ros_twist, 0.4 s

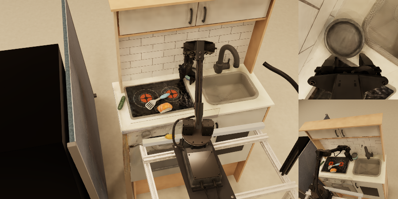R 404 -76 19, -1 0 -100, -79 -62 1, 46. Camera -592 247 980, 68 -10 -73, -15 -99 0

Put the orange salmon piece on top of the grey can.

twist: {linear: {x: -0.064, y: 0.050, z: 0.023}, angular: {x: 0.02, y: 0.02, z: -0.09}}
gripper: {position: 0.056}
